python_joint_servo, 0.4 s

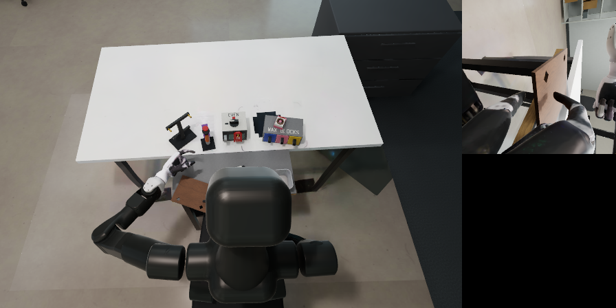R joints -12 -6 58 15 -75 -5 -43, 276 139 0, 32 85 -42, 22 36 91, 37, tips 1 90 169, 0 145 180, -12 94 122, -29 102 125, -45 106 121. L joints -24 53 -44 -5 -64 -7 2, 433 185 151, 3 -99 16, 100 2 -7, 39, tips -3 101 159, -3 163 162, 11 110 106, 31 106 108, 49 108 108. Camera -92 20 1174, 46 0 -89, -2 -100 -1
right.servo_j([-0.212, -0.104, 1.010, 0.256, -1.316, -0.079, -0.744])
right.gripper.move(0.037)
right.move_thumb(0.001, 0.090, 0.169)
right.move_index(0.000, 0.145, 0.180)
right.move_middle(-0.012, 0.094, 0.122)
right.move_ring(-0.029, 0.102, 0.125)
right.move_little(-0.045, 0.106, 0.121)
left.servo_j([-0.422, 0.924, -0.770, -0.084, -1.111, -0.117, 0.034])
left.gripper.move(0.039)
left.move_thumb(-0.003, 0.101, 0.159)
left.move_index(-0.003, 0.163, 0.162)
left.move_middle(0.011, 0.110, 0.106)
left.move_ring(0.031, 0.106, 0.108)
left.move_little(0.049, 0.108, 0.108)

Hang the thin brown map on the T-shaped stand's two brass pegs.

right.servo_j([-0.216, -0.097, 1.011, 0.261, -1.323, -0.078, -0.744])
right.gripper.move(0.034)
right.move_thumb(0.001, 0.089, 0.169)
left.gripper.move(0.036)
